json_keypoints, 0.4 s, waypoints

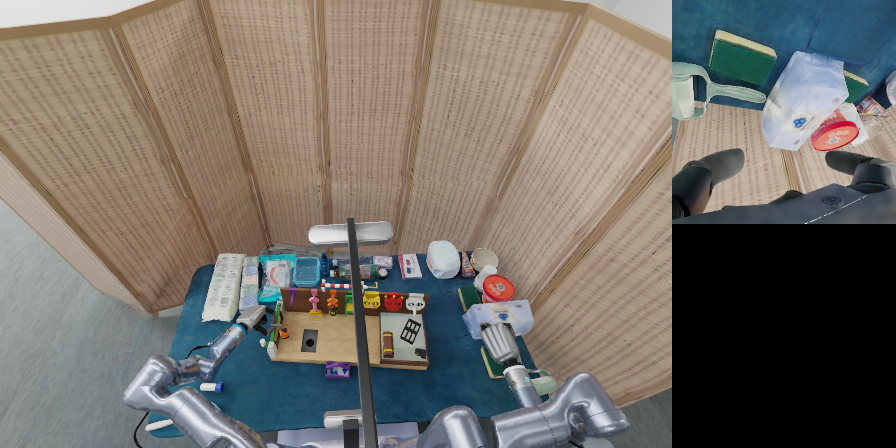R 310 -492 252, 41 -40 -82, 87 45 21, 63, tips -15 88 131, -23 144 135, -28 81 85, -45 82 78, -63 85 72. L 440 246 151, -8 -70 -71, 99 -11 -1, 10, tips -6 95 113, 14 112 143, 16 84 79, 34 90 74, 51 88 66. Camera -105 22 1252, 69 -2 -73, -5 -100 -2
{"right": {"points": [261.5, -443.6, 350.3, 274.0, -510.9, 243.3, 346.2, -473.4, 260.5], "thumb": [-15.3, 87.6, 131.5], "index": [-22.8, 143.7, 134.8], "middle": [-28.2, 81.5, 85.3], "ring": [-45.0, 82.3, 77.6], "little": [-63.1, 85.1, 72.5]}, "left": {"points": [449.7, 329.5, 237.1, 454.8, 244.3, 151.3, 424.8, 247.6, 151.5], "thumb": [-6.2, 95.1, 112.9], "index": [14.3, 111.8, 143.0], "middle": [16.2, 84.1, 79.2], "ring": [34.1, 89.5, 73.6], "little": [51.4, 87.7, 66.4]}}

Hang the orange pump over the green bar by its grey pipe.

{"right": {"points": [261.5, -443.7, 350.3, 271.8, -512.2, 242.8, 348.3, -472.5, 260.9], "thumb": [-15.3, 87.6, 131.4], "index": [-22.9, 143.6, 134.8], "middle": [-28.1, 81.5, 85.3]}, "left": {"points": [465.9, 339.5, 231.1, 466.3, 255.3, 145.1, 446.5, 257.6, 145.1], "index": [14.3, 111.6, 142.9]}}
